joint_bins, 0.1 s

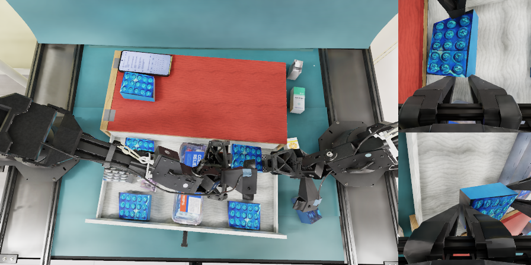R joints 20 -17 62 -48 21 -33, -42 -184 75, 9 55 -83, -13 83 54, 0. L joints -15 29 -2 37 43 -31, -47 -83 83, 31 -48 -82, -93 1 -36, 18. Camera -163 5 806, 28 0 -96, 2 -100 1

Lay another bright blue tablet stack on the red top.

128 123 125 143 134 112 1 128 126 126 126 131 131 68
